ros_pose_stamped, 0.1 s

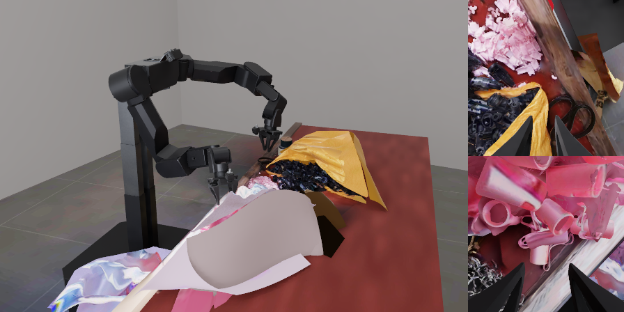R 435 -302 84, 24 -30 -92, -77 -64 0, 48. L 446 203 124, -8 -15 -99, -88 47 0, 24. Camera 990 -1728 819, -32 88 -34, 94 34 0
right_pose: {position: {x: 0.4354, y: -0.3018, z: 0.0842}, orientation: {x: 0.888, y: -0.417, z: 0.176, w: 0.085}}
right_gripper: {position: 0.0484}
left_pose: {position: {x: 0.4457, y: 0.2029, z: 0.1236}, orientation: {x: 0.511, y: -0.855, z: 0.042, w: 0.074}}
left_gripper: {position: 0.0237}

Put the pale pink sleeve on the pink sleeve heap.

right_pose: {position: {x: 0.4401, y: -0.2921, z: 0.0718}, orientation: {x: 0.887, y: -0.431, z: 0.152, w: 0.069}}
right_gripper: {position: 0.0481}
left_pose: {position: {x: 0.4440, y: 0.2020, z: 0.1290}, orientation: {x: 0.507, y: -0.858, z: 0.045, w: 0.075}}
left_gripper: {position: 0.0254}
